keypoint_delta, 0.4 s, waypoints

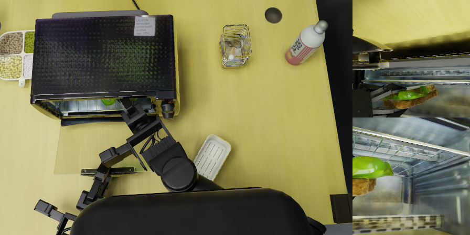R -156 792 253, -56 18 81, -10 -98 16, 32. L -185 844 53, 30 21 93, 7 -98 20, 53. Camera 908, 0 97 23, 100 0 0

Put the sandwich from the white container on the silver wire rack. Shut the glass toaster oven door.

R495482503513546482498523501 L500500500500505499501496501
